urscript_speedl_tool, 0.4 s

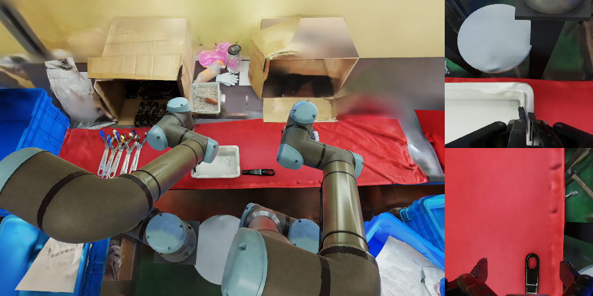R 251 869 439, 5 100 4, 1 4 -100, 88. L -124 935 414, 9 94 -34, -100 8 -2, 5. Camera 1002, 0 88 48, 100 0 0

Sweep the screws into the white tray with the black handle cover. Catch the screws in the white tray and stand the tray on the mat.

speedl(in_tool([0.000, 0.000, 0.000, 0.00, 0.00, 0.00]), a=5) # right
rq_move(1) # right
speedl(in_tool([-0.010, 0.012, 0.002, 0.00, 0.00, 0.00]), a=5) # left
rq_move(255) # left
